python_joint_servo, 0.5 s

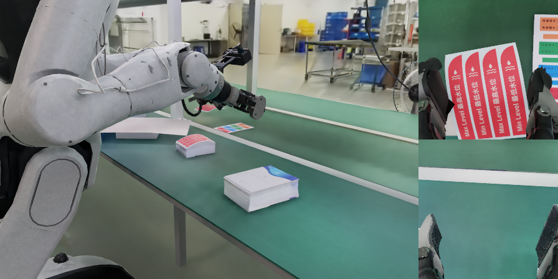R joints -114 -71 87 -135 -79 12 39, 384 -236 169, 88 6 -47, 7 -100 1, 100. L joints 55 -91 -76 -68 88 10 -51, 615 180 76, 69 3 -72, -3 -100 -7, 80. Camera -267 -864 370, 60 73 -31, 77 -64 0
right.servo_j([-1.990, -1.237, 1.519, -2.352, -1.375, 0.208, 0.673])
right.gripper.move(0.100)
left.servo_j([0.961, -1.588, -1.324, -1.185, 1.532, 0.180, -0.886])
left.gripper.move(0.080)

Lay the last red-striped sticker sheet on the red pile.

left.servo_j([1.122, -1.609, -1.230, -1.420, 1.581, 0.186, -0.971])
left.gripper.move(0.072)
